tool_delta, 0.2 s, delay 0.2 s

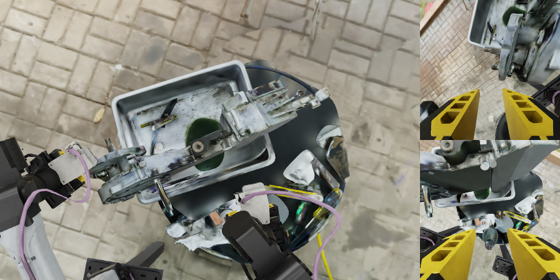R 85 901 -23, -10 87 48, 98 -1 21, 51. L -300 908 71, 20 92 35, 58 17 -79, 36. Camera 1193, 0 99 14, 100 0 0

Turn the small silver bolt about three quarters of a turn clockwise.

R515450513503506497499 L490508508490508520501
